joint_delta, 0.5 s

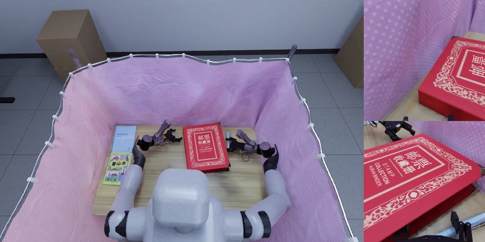R joints 32 40 -32 -48 26 -8 64, 531 -253 39, 41 79 -46, 89 -46 0, 71. L joints -34 13 23 -53 -2 14 -44, 607 61 35, 52 -70 -49, -81 -59 -2, 71. Camera -123 -12 1240, 57 3 -82, 1 -100 -3

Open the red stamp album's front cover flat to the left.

R502500500503500500502500 L498498499506501501501500
